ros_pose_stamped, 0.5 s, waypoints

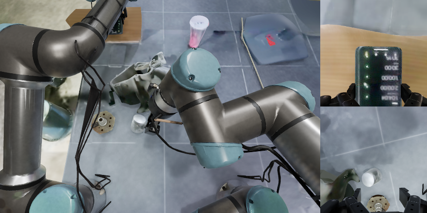R 259 35 214, 6 30 -95, -98 22 1, 70. L 854 250 41, 0 0 -100, -8 100 0, 78. Camera 72 2 749, 38 0 -92, 1 -100 0
right_pose: {position: {x: 0.2593, y: 0.0351, z: 0.2142}, orientation: {x: -0.617, y: 0.771, z: 0.100, w: 0.121}}
right_gripper: {position: 0.0697}
left_pose: {position: {x: 0.8540, y: 0.2498, z: 0.0413}, orientation: {x: 0.039, y: -0.999, z: -0.001, w: 0.001}}
left_gripper: {position: 0.0781}

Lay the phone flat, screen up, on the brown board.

right_pose: {position: {x: 0.2589, y: 0.0354, z: 0.2139}, orientation: {x: -0.616, y: 0.773, z: 0.098, w: 0.119}}
right_gripper: {position: 0.0701}
left_pose: {position: {x: 0.8536, y: 0.2498, z: 0.0210}, orientation: {x: 0.036, y: -0.999, z: -0.001, w: 0.001}}
left_gripper: {position: 0.0383}
